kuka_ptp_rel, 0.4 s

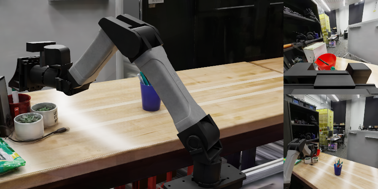R joints 26 131 83 47 -2 7, 575 291 119, 88 47 -2, 46 -88 -13, 35. Camera -572 520 490, 81 -48 -34, -51 -86 2

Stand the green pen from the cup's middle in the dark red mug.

PTP_REL {A1 -1.23, A2 -11.85, A3 -8.90, A4 -7.94, A5 5.85, A6 -0.08}
GRIP(34.9)
